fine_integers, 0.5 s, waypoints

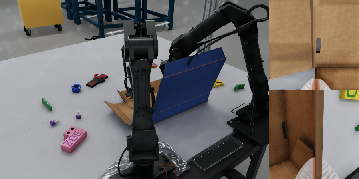R 220 -191 79, -5 -64 -77, -3 -77 64, 3. L 234 113 49, -44 1 -90, -3 -100 1, 3. Camera -404 589 625, 71 -48 -51, -56 -83 0
22039,-19097,7939,24458,-564,-419,251,23398,11289,4855,-30573,532,7152,251

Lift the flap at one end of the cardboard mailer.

22413,-18804,8033,24583,-681,-192,27,22621,11377,5322,-30790,732,5226,0
